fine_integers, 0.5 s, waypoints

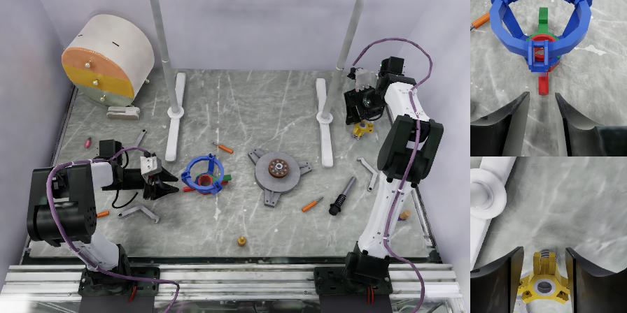R 509 -393 56, 43 22 -87, 42 -91 -2, 49. L 261 183 58, 19 -94 -28, -98 -20 0, 31. Camera -175 42 954, 51 -4 -86, -1 -100 4
50899,-39270,5629,-28532,-6247,-7367,4909,26058,18257,5759,15773,-12888,11839,3072

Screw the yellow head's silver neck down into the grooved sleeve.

50466,-39458,5237,-28468,-6253,-7499,3368,26066,18217,5826,15826,-12854,11900,3170
